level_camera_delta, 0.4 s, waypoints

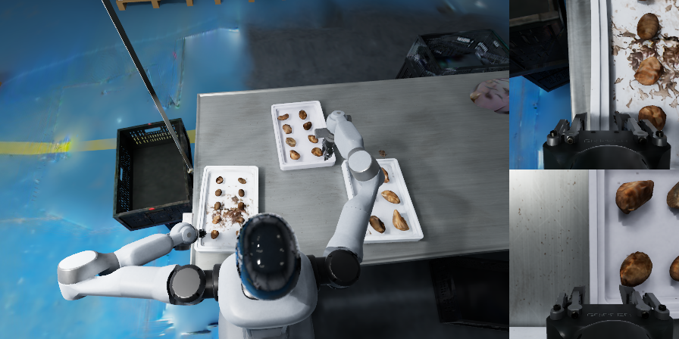R 347 1276 835, -1 100 6, -8 -6 100, 48. L -298 1334 433, 1 94 34, 100 0 -1, 41. Camera 1374, -2 86 51, 100 2 0

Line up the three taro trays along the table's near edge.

R525486487499510503501 L498504500500500501475
